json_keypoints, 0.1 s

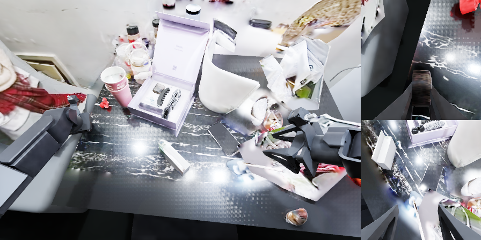R 368 -213 227, 40 50 -77, 79 -61 1, 56. L 527 410 20, 28 6 -96, 21 -98 0, 19. Base. Camera 219 25 614, 50 0 -87, -1 -100 0
{"right": {"points": [320.3, -273.1, 319.3, 338.3, -189.6, 226.9, 398.3, -236.1, 227.7]}, "left": {"points": [493.2, 402.4, 134.9, 531.2, 390.8, 20.0, 523.2, 428.8, 20.1]}, "base": [0.0, 0.0, 0.000]}

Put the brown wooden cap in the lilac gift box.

{"right": {"points": [320.1, -273.2, 319.1, 338.0, -189.4, 226.7, 398.6, -236.4, 227.7]}, "left": {"points": [493.4, 402.0, 135.2, 529.9, 393.9, 20.1, 523.4, 424.6, 20.1]}}
